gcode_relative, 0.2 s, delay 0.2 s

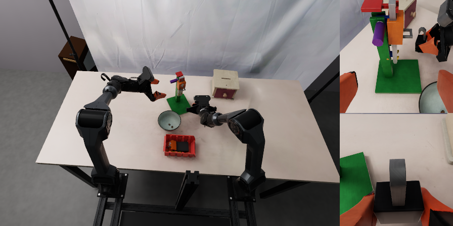R 439 -120 65, 81 7 -58, 7 -100 -2, 44. L 425 100 215, 34 -79 -50, -92 -40 1, 90. Camera -193 48 943, 54 0 -84, 2 -100 2

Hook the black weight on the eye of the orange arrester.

T1 G91 G1 X-11.8 Y22.0 Z17.4 A-0.3 B-0.2 C5.1 S0.0
T2 G91 G1 X0.0 Y0.0 Z0.0 A0.0 B0.0 C0.0 S89.9
